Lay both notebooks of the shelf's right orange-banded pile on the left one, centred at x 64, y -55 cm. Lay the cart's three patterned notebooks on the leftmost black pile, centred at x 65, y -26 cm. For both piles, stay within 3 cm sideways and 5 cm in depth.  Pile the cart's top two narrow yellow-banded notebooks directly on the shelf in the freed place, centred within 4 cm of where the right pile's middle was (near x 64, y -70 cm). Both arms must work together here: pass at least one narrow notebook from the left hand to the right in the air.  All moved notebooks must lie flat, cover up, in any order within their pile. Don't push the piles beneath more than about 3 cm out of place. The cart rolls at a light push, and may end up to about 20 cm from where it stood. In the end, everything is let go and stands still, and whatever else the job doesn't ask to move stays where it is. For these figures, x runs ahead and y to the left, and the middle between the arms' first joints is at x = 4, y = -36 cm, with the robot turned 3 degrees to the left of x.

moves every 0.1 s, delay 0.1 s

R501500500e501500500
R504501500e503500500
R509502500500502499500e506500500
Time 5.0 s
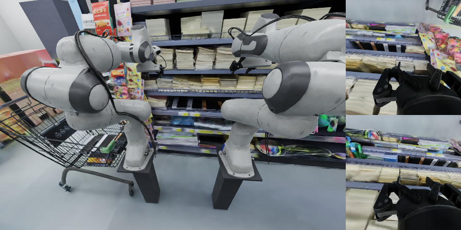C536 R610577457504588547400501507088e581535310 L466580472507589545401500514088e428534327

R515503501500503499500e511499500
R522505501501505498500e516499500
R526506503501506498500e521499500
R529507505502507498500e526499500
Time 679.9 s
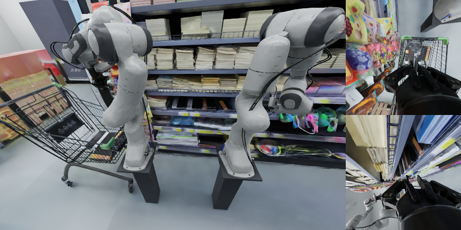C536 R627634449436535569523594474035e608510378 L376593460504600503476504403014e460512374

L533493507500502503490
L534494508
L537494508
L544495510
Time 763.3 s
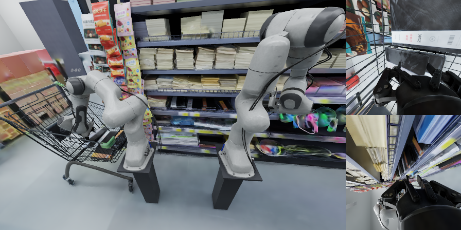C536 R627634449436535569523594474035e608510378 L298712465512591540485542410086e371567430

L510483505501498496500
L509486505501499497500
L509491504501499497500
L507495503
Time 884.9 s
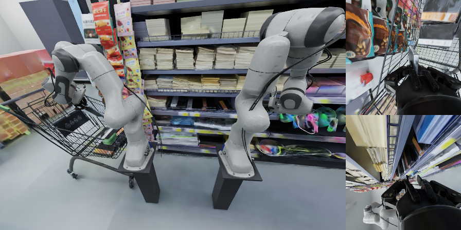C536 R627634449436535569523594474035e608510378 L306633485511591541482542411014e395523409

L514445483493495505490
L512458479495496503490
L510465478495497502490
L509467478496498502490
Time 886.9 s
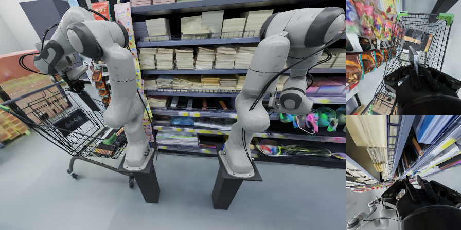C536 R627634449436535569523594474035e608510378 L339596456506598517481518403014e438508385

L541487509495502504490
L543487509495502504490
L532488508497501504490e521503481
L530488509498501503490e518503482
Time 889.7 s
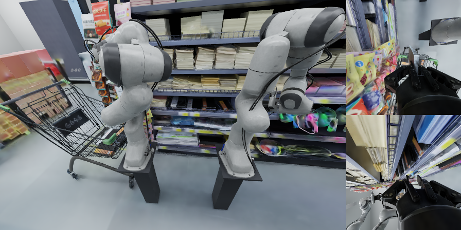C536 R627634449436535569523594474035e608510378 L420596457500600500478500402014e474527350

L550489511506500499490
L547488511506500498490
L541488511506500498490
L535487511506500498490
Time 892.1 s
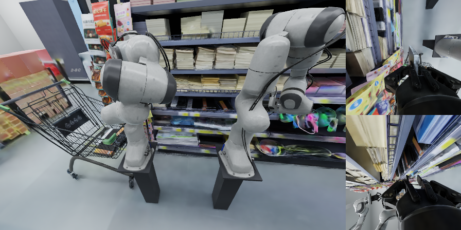C536 R627634449436535569523594474035e608510378 L444594458500600507481507402014e476536338

L499502501
L499502501
hold
hold
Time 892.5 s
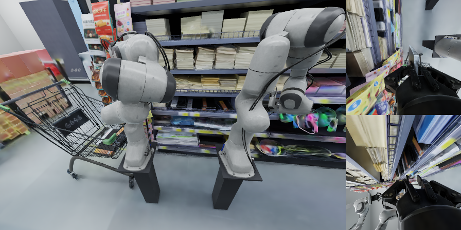C536 R627634449436535569523594474035e608510378 L444594458501600506481506402014e476536339

hold
hold
hold
hold
L512500500
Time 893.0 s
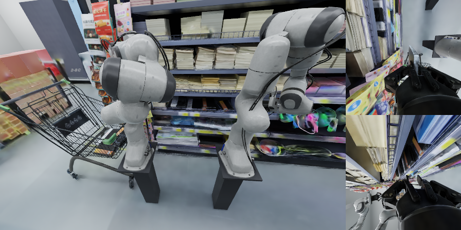C536 R627634449436535569523594474035e608510378 L444594458501600507481507402014e475536338

L524501499501499500490
L536503498
L542504496501498500490
L543505493502497501490
L542505492502497501490
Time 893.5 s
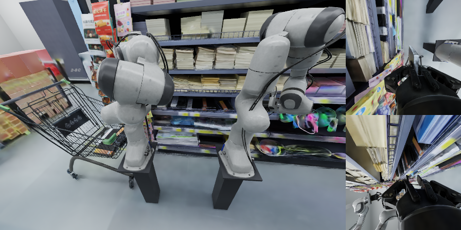C536 R627634449436535569523594474035e608510378 L455595459503600508482508402014e474537336

L543506490503495502490
L545507489504493502490
L546508489504492502490
L534506490504493502490
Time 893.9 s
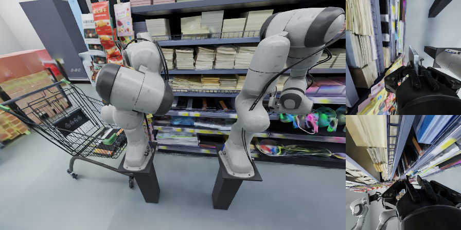C536 R627634449436535569523594474035e608510378 L469596458503599511486511402014e473542331

L531507490505493502490
L530508491506492502490
L533510491507491502490
L535511492507490503490
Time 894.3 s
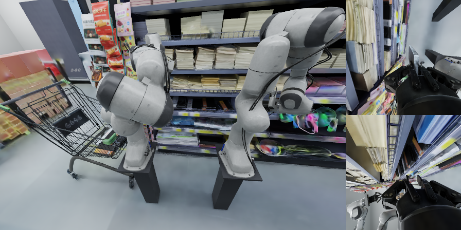C536 R627634449436535569523594474035e608510378 L480598455503599515492515401014e473548326

L537512493510488503490
L539513495512487503490
L539514497514486503490
L525511499511489503490
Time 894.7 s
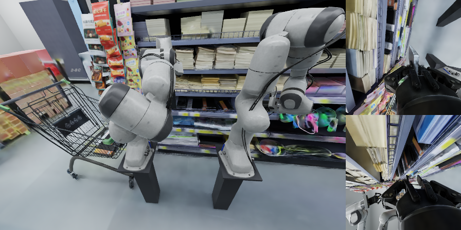C536 R627634449436535569523594474035e608510378 L494601453501597522503522403014e473556321

L523513500513489504490e498538483
L525516503515488503490e495538483
L526517503516488503490
L525525505519490504490
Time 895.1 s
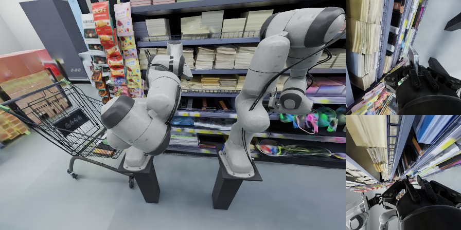C536 R627634449436535569523594474035e608510378 L506606451496594534512534407014e471566316

L520530510522490506490e489544482
L510526512520492505490e489533486
L505529517521493506490
L502531521522494506490
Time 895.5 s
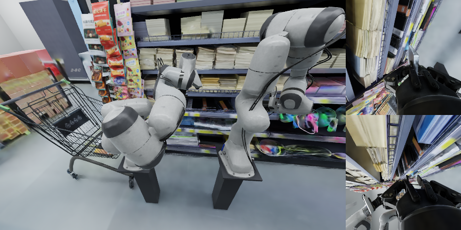C536 R627634449436535569523594474035e608510378 L514614452491587548516549414014e469572313

L497526521519495505490e497524494
L496525528522495507490e502527496
L497523534525496507490
L495518528520497506490
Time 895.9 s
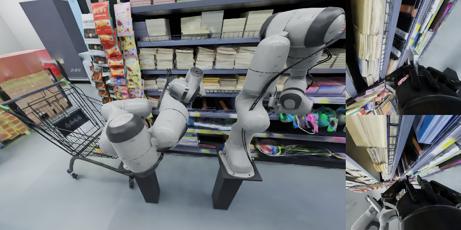C536 R627634449436535569523594474035e608510378 L519624457486575565515566426014e468578312

L493513537520500505490e514519504
L492505545521502504490e521516508
L490502545519502503490
L484503543514502503490
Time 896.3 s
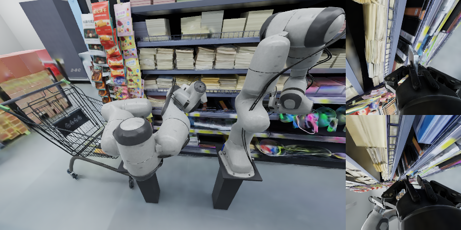C536 R627634449436535569523594474035e608510378 L521627466488562577511578439014e472581313

L481502538510503503490e525494515
L481500535508504503490e524487515
L480500530506504503490
L480501526504504503490
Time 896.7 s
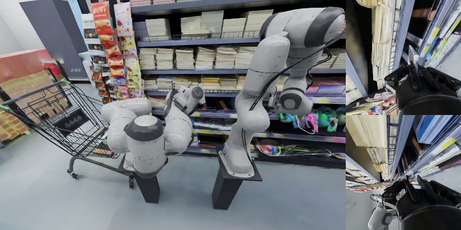C536 R627634449436535569523594474035e608510378 L521627473491556582510583445014e477581316

L480501522503503504490
L481501520503503504490
L481501519503503505490
L481501519503503505490
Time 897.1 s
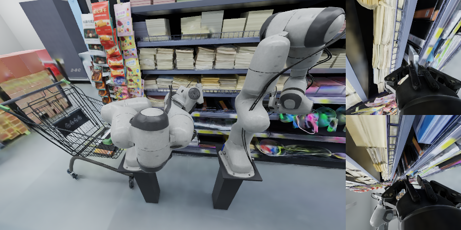C536 R627634449436535569523594474035e608510378 L521628476494554584508584446014e481577319

L480500519503502505490
L481500516503501504490
L482499513503501504490
L483499510502500504490
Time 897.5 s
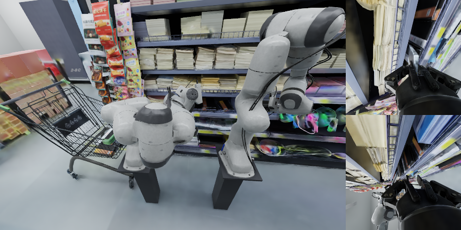C536 R627634449436535569523594474035e608510378 L520628479495553585507585447014e483575321

L483499509502500504490
L483499509502500504490
L483498509502500504490
L484498508502499504490
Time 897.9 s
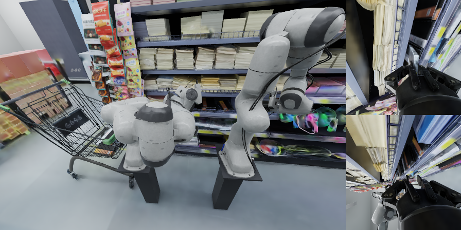C536 R627634449436535569523594474035e608510378 L519628480495553585505585448014e484574321

L489499506501499503490
L495499503
hold
hold
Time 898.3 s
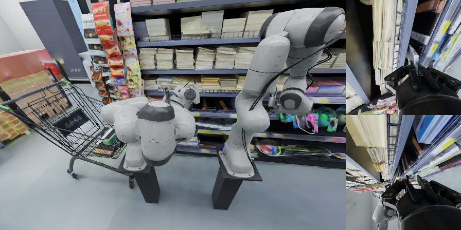C536 R627634449436535569523594474035e608510378 L515628481493552585504585448014e485574323

hold
L497507510504507500490
L493516520507513500490
L491526530509514500490e550380642
L492532537507513498490e557410636
